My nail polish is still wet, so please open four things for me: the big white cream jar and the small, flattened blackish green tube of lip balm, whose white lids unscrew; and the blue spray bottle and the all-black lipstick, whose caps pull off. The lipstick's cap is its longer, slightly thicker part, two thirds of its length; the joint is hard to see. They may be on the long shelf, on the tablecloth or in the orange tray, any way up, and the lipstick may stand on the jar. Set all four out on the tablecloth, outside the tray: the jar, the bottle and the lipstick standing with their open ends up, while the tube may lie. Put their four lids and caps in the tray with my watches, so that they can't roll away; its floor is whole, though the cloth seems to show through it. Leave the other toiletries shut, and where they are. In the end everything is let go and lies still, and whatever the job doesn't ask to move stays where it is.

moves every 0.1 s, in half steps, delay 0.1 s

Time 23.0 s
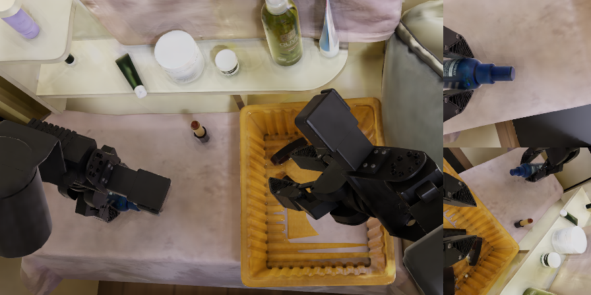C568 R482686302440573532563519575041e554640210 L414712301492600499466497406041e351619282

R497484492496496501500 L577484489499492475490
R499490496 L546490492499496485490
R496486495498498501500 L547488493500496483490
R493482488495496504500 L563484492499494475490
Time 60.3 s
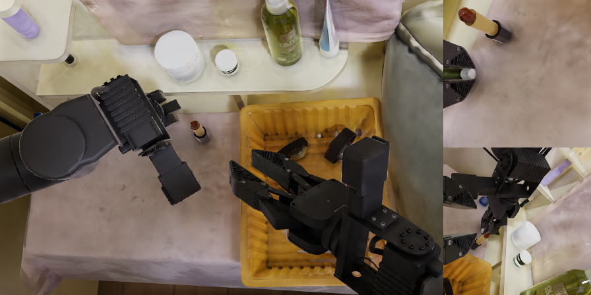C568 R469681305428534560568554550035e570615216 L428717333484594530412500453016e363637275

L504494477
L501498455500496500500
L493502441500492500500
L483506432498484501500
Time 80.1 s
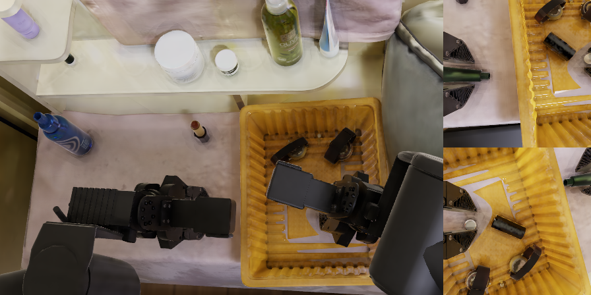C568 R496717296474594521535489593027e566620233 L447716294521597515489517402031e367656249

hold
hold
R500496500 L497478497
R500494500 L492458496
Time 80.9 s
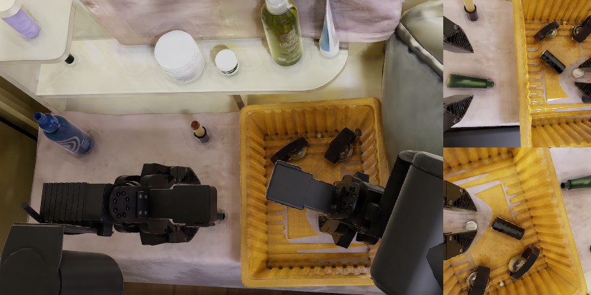C568 R496714295474594521535489593027e567619232 L446706297527594519496520402065e364654249

R507464502 L497486544506472470509
R507462502 L496484546508474469500
R504458500 L496482546508474469500
R503456503 L491484546508472469500
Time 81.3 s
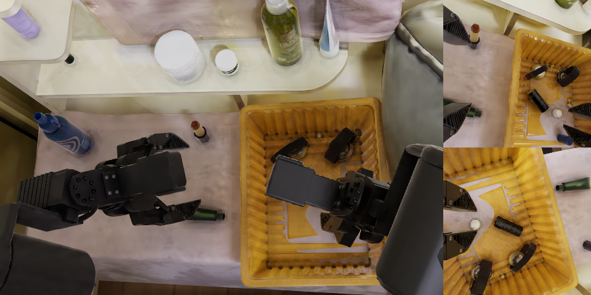C568 R497708294474594521535489593027e569615232 L446702307542585531518525405079e364658234

R499454509501500502540 L493482545508474469500
R497456514501500502540 L491484544508474469500
R491460522498498501540 L489482545508474469500
R485464529496496501524 L485486542506474470500
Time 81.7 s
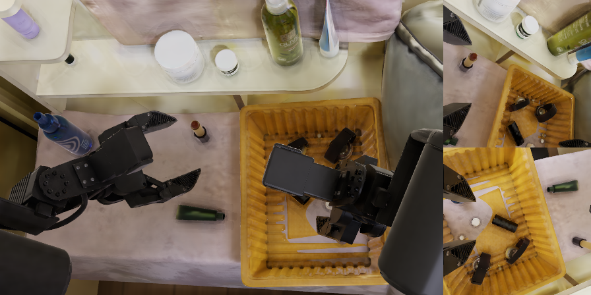C568 R496700295473594519535491593060e569613233 L445697317553571545540525412079e368660221

R480466537497496503513 L483486540506474470500
R483470534497496503506 L483486540508472469500e514498463
R484474532497498503500 L480486537508472469500e506496470
R485476529495498504500 L479486535507476472500
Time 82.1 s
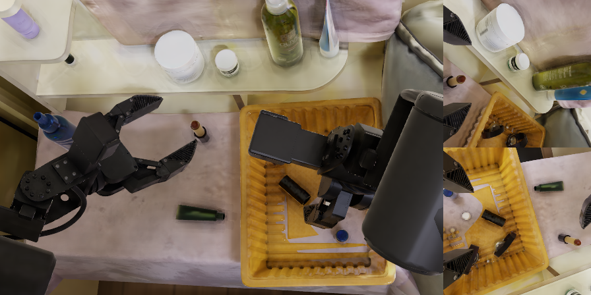C568 R492693301470594515532495595078e567614239 L443693326558555560561518423079e374661211

R486480524 L481486535507476472500
R491484521499498503500 L483488530506478476500e505498485
R493488511 L486494520504484482500e482496498
R497492510 L489494517504490488500
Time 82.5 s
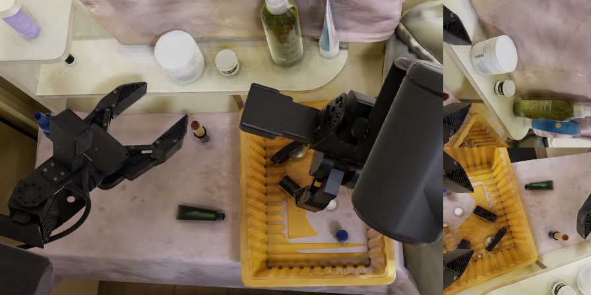C568 R490690305468594512531498595079e565614243 L440690333557541571575509435079e377661207

R496494506 L491494516504490488500
R498496505 L492494514502490489500
R500496504498498501500 L493496511503490490500e471496508
R499498503 L495494510503492490500e459496515
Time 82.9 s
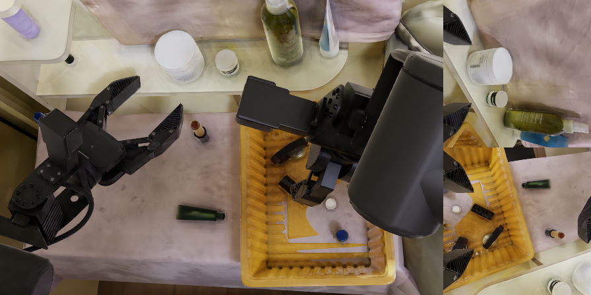C568 R489689306467594512530499595079e565614245 L438688336554534577581504441079e377660206

R500498504 L497498510502496493500
R499498503 L498494511503494490500
R501498502 L499494509502494493500e482498509
L499500503e474496510
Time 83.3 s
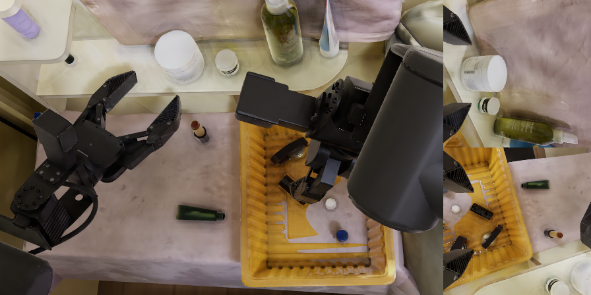C568 R489688307467594511530499595079e565614245 L437687338553529580584500445079e373660207

hold
hold
hold
hold
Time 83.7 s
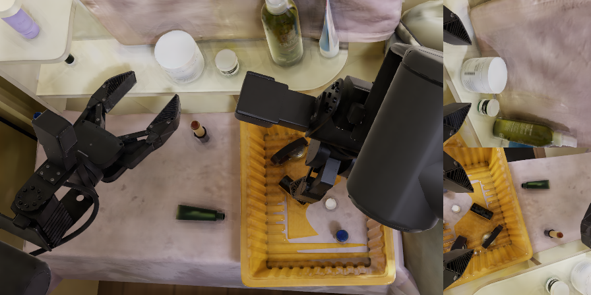C568 R489688307467594511530499595079e565614245 L437687338552529580584499446079e370660209

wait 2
L509504512
L515508524
L528512541503502501500e500508553
L536516553e500508568
L532514546504502500500
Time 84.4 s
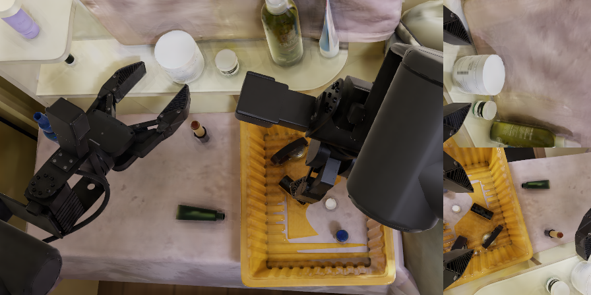C568 R489688307467594511530499595079e565614245 L441690344552529580584500445079e371661215

L525508533
L516510522
L513504517e486498531
L509502514e479496529
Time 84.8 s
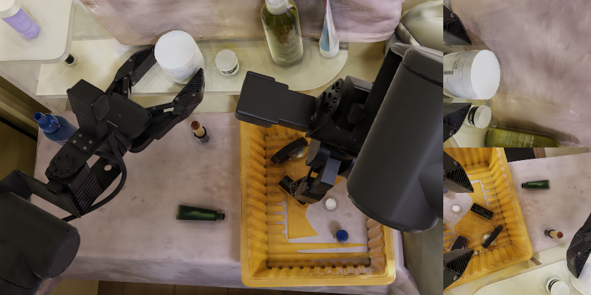C568 R489688307467594511530499595079e565614245 L445692350553527580584500445079e373662223

L507504512
L507502506500502500468
Re502490506 L503500501500502500468
Re502490506 L504498499500500500475
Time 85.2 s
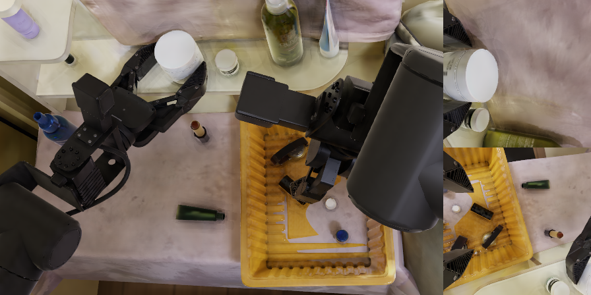C568 R488688307467594511530499595079e565613245 L446692352553527580583501445068e371661227

R503500503 L502500499500500500486
L502500499500500500486
L502500499500500500486
R484496504496498501500 L501486497
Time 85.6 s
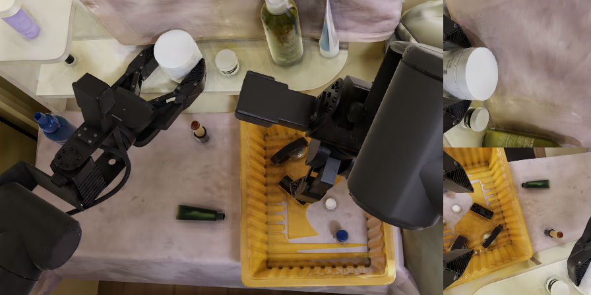C568 R489688307467594511530499595079e564613247 L446692352553527580583501445062e371661227

R470492507492498501500 L499474496
R449484512490494502500 L493478475496500506490e468492493
R433480516488492502500 L485492452492500514490e457488482
R440480518490494502500 L491498448492502514490
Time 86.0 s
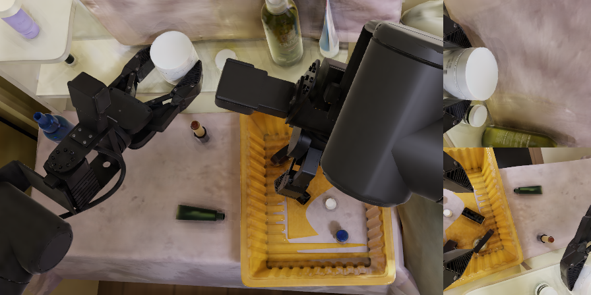C568 R482686308466594504527506596079e560614253 L445690349552532579583502445062e368660226

R440480518488494502500 L494500443490502512490
R435480515486492503500 L491504435489500517490
R438480516488492502500 L492504439491500516490
R440480516489494500500 L497506439488502515490
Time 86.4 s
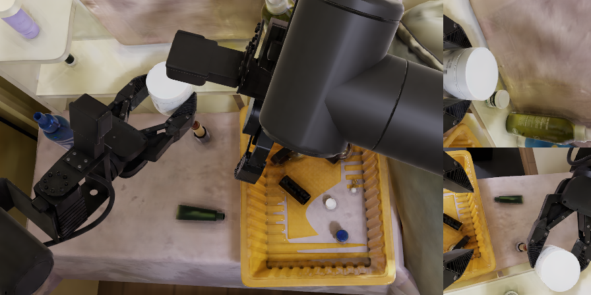C568 R469683311464593494523515596079e549615266 L443692337548544576583507444062e363659221

R438480516487494500500 L494508438487502517490
R437482515488492502500e447466554 L498506441489502517490
R467490510494496500500e473468531 L501502468495500508490
R480490514497498499500 L500502477498500505490
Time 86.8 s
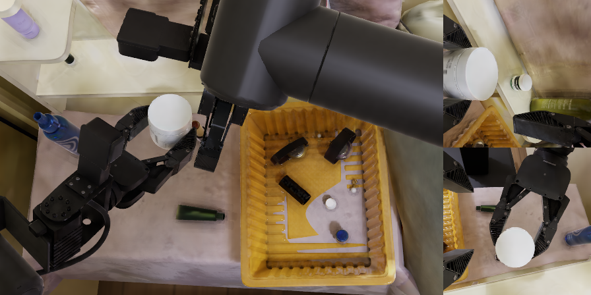C568 R457679313463592484518524595079e539611276 L442694325543555571581512442062e361658218

R472490510494496500500 L498504471496500508490
R467490508494496500500 L501506468495500508490
R475492507496498500500 L500502477496500506490
R481494505 L500500483498500505490
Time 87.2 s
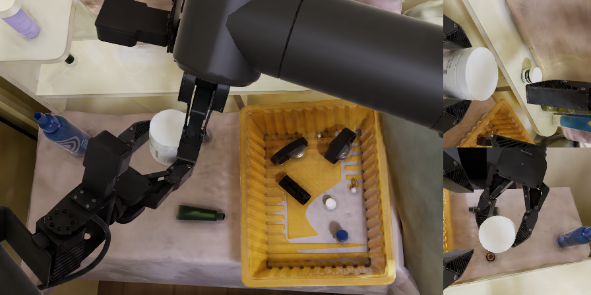C568 R452677315463591480516528595079e534608280 L442696320540560569580514442062e361658216

R484496504497498499500e486476514 L499500485498500505490
R492498501e493474511 L503498490
R496496508500498500500 L502498495
R491496505 L501500491499500503490
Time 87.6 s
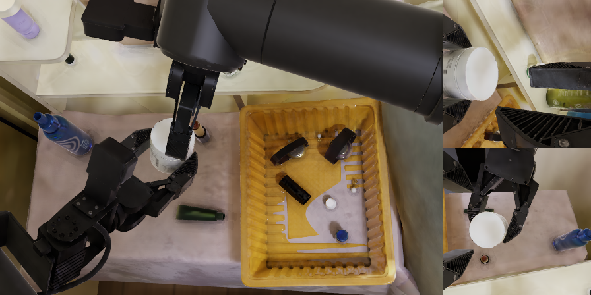C568 R449677315464590478515530594079e531605282 L442696317538562568580515441062e362658216

R487498505497498499500 L500500487
R486496503 L501498491499500503490
R492498503 L500498496
Re500486504 L500496500
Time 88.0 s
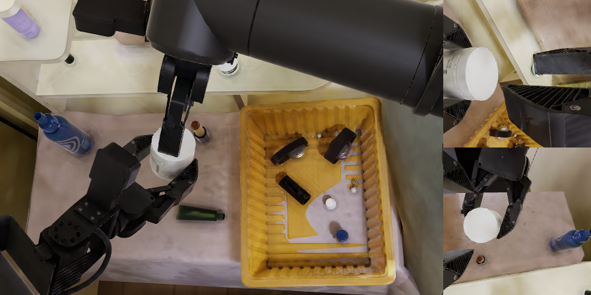C568 R447676316464590476514531594079e529604284 L442697314537564567579516441062e362658215

Re501488502 L500494504
R503500503 L499496503
L499496503
L499496503
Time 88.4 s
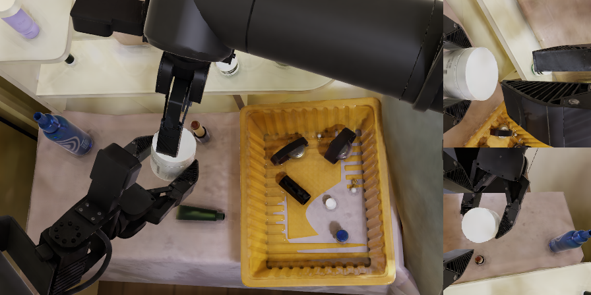C568 R446676316464590476514531594079e529603284 L442697314537564567579516441062e362658215

L499496503
hold
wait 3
R494516496
R488532492
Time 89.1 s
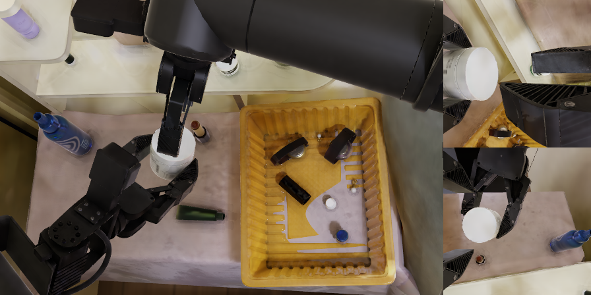C568 R447676316464590476514530594079e529604284 L442697314537564567579516441062e362658215

R482546485499500498500
R482548485
R487532488
R490520491e492500503
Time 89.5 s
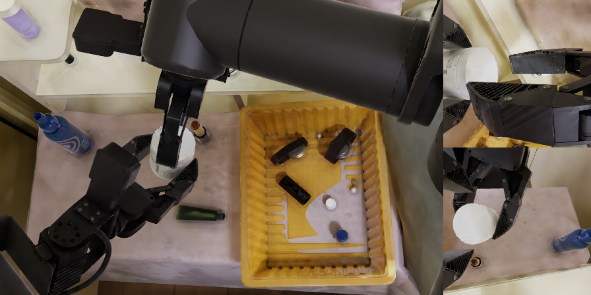C568 R444684314465591477515530594079e527607284 L442697315537564567579516441062e362658215

R490516495e493494505
R493516498
R492514496
R494508496500500500468
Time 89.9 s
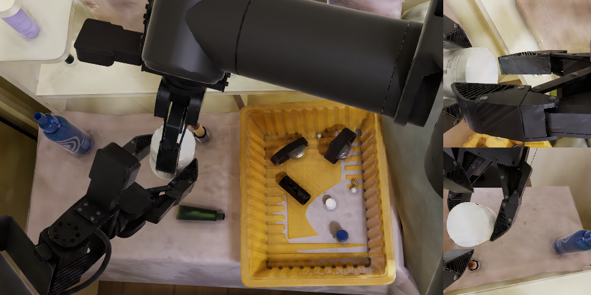C568 R443687313465591477515530594079e526608284 L442697315537564567579516441062e362658215

R497504497500500500468
R497502499500500500475
R497502499500500500486
R497502499500500500486
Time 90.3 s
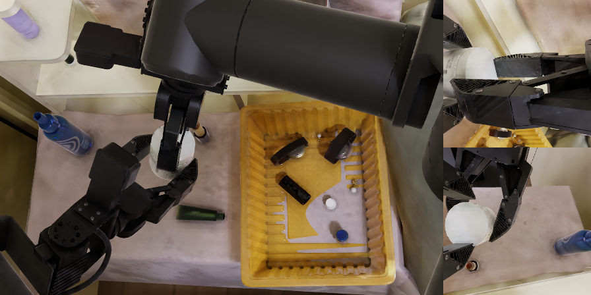C568 R443688313465591477515530594062e526608284 L441697315537564567579516441062e362658215

R497500499500500500486
R497500499517458511490
R498500501531416521490
R508500493535400521490 L511500494
R510500492536400523490 L511500494
R508500493536402523490 L511502494
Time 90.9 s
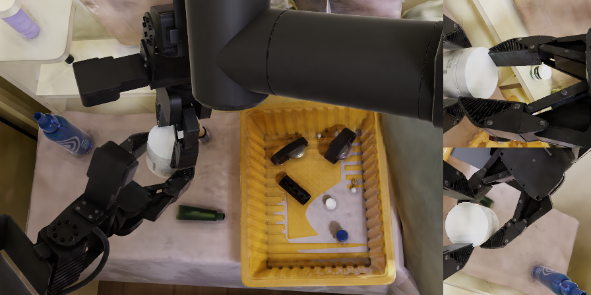C568 R442688314465591477458506591062e532603283 L440697315536564568580517442062e362658216

R504498494534408524490 L507502495
R502498495520442514490e499516496 L504500499
R502498495520438514490e485522501
R495496498527422522490 L496502501
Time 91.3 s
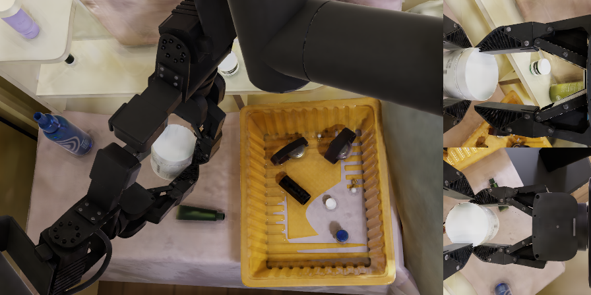C568 R443688313466591477417482552062e534603282 L442697314537564567579516441062e362658216

R497498497519442517490 L496500501
R499492498507478506490 L495500504
R502488499 L495500504
R503482501 L496500501
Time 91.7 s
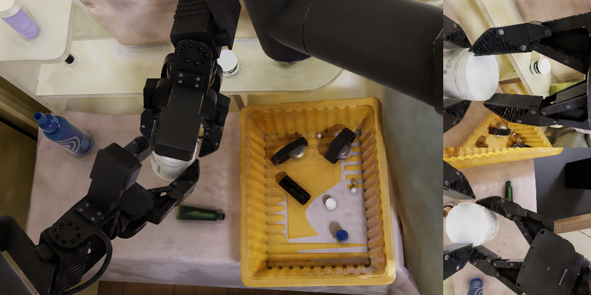C568 R443687314466591477407471522062e530605283 L442697314537564567579516441062e362658216

R502486499 L496500501
R502488499
R504486499
R504486499
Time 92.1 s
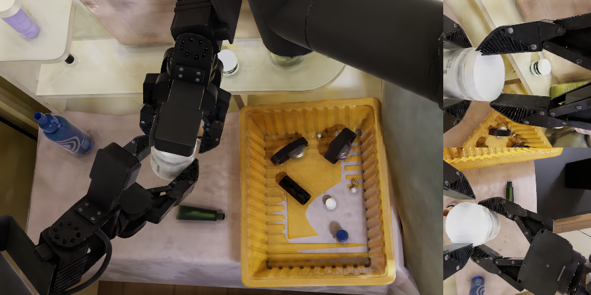C568 R444685314466591477407470522062e531604283 L442697314537564567579516441062e362658216

R504492500
R503496501
R503496501
R503496501
R503496501
hold
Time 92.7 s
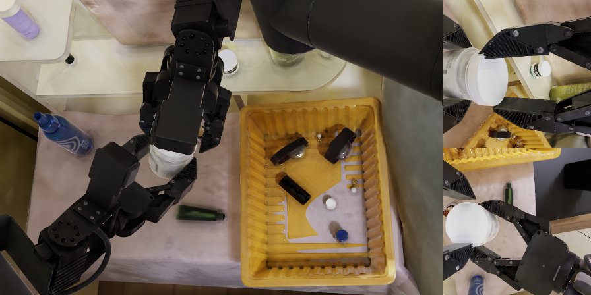C568 R444684314466591477407470521062e532603283 L441697315537564568579516442062e362658215

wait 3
R514506493501504497490 L498504501501500497490
R529512485500508496490 L497508503502500495490
R549522476501512491490 L489518504504498492490
R559528470500514489490 L485522506507498491490
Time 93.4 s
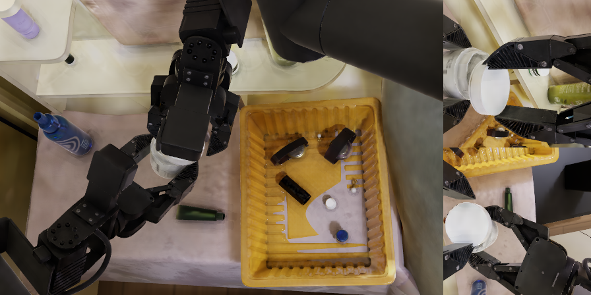C568 R448685312467592479407472525062e536603281 L442697315539561569580515442062e361657214

R558528466501514491490 L482524504507498491490
R556528467501516491490 L481528505507498491490
R559530463500516489490 L479528508508496488490
R557530464500514489490 L477530506507496489490
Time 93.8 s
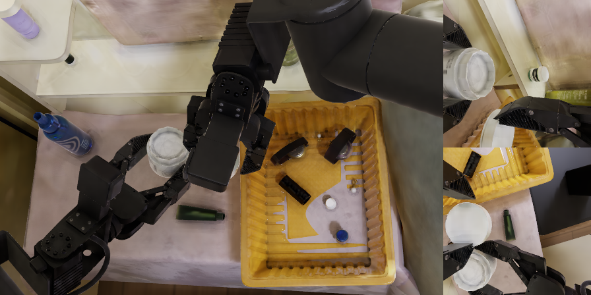C568 R460690307472594483409479535062e547602273 L440700317543553573582511443062e356655209

R556532460502516489490e545514454 L474530505507498489490
R552534457502518489490e543518450 L473528508508498488490
R547534453501516491490 L472530506507498489490
R545536454500518489490 L472532504507498489490
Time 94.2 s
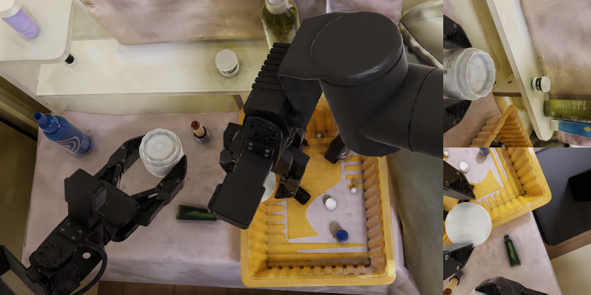C568 R471696300478597489412485545062e555604265 L436704318547544577583507445062e354653205

R545540449500520487490 L469530507508496488490
R541540449500518487490 L468530505508496488490
R535546451500516489490 L474528505507498489490
R528546455501514491490 L478526504504498492490
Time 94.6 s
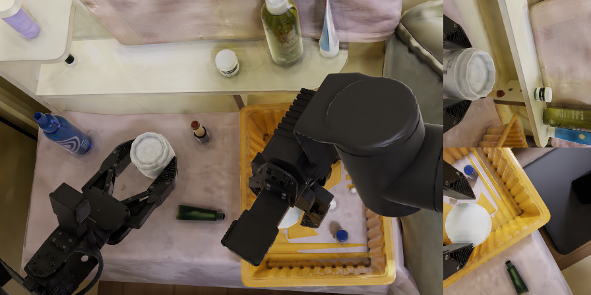C568 R480703292485599493418491556062e561606258 L431709319550534580584503446062e354652204

R523542459499512492490 L481520507502498495490
R517532470498510494490 L486514507503498497490
R508530482 L491512505
R503530490 L497512503
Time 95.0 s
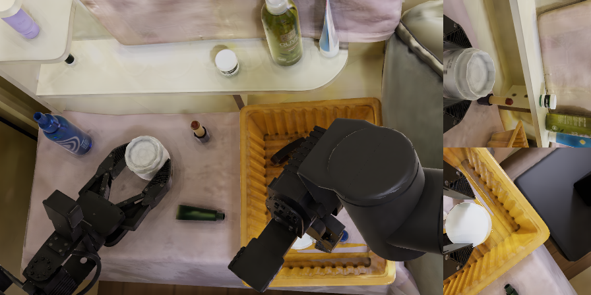C568 R484710286489599494422495562062e562608254 L428713320550531581585501447062e356653204

R500528496 L501510502
R499522496 L501508502
R499520496e496516495 L503506501
R500514496e498514494 L501504502
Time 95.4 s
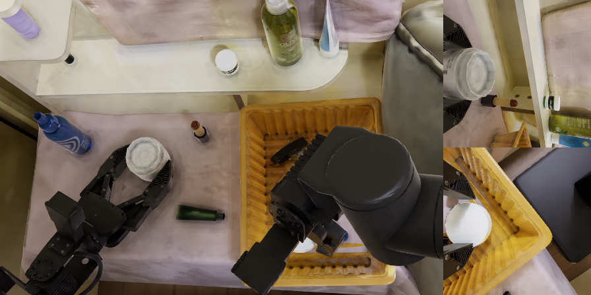C568 R484715286489599494422495563062e561610255 L427715320550531581585501448062e357654204

R498514494 L503504501
R499514498 L501508502
R497516499 L501508502
R499512498 L501506502
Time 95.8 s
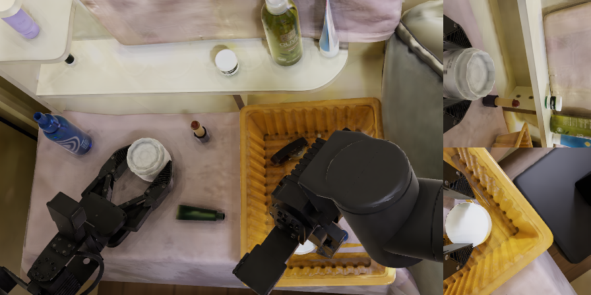C568 R484717285489599494422495563062e561612254 L427716320550531581585501448062e357654205

R499508496
R499504498
R499504496
R499504498
R499502498
R501502497
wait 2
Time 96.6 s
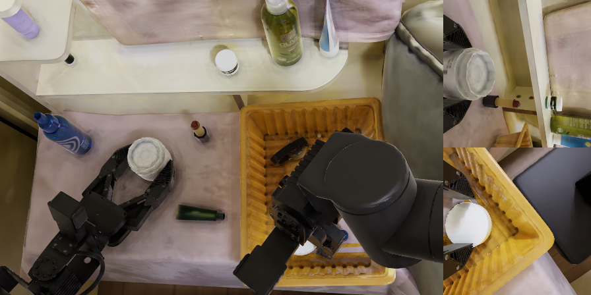C568 R484718285489599494422495563062e560612254 L427716320550530581585501448062e358654205

hold
hold
R500500500500500500514 L500502500500500500520
R500500500500500500513 L500502500500500500520
R500500500500500500511 L500500500500500500517
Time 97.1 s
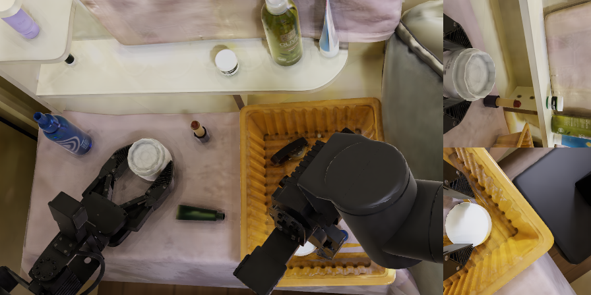C568 R484718285489599494422495563066e560612254 L427716320550531581585501447069e358654205

L500496500502500499507
L500496500
hold
hold
